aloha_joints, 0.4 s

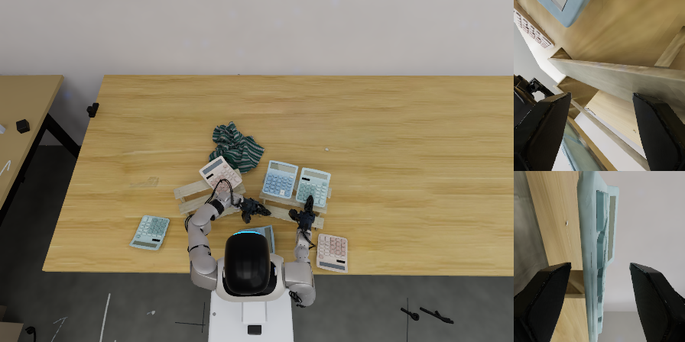R joints 15 -11 2 -16 -80 17 3, 331 -233 129, 97 -24 2, -1 1 100, 45. L joints -66 23 -78 40 90 -40 34, 307 -57 66, -2 -81 -59, 66 43 -61, 46. Camera -166 -20 1192, 51 0 -86, 0 -100 0
[-1.145, 0.396, -1.354, 0.691, 1.562, -0.694, 0.593, 0.54, 0.254, -0.196, 0.039, -0.276, -1.401, 0.300, 0.056, 0.54]

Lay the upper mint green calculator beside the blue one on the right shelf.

[-1.188, 0.475, -1.304, 0.563, 1.480, -0.798, 0.469, 0.55, 0.439, -0.158, 0.086, -0.425, -1.444, 0.308, 0.020, 0.55]
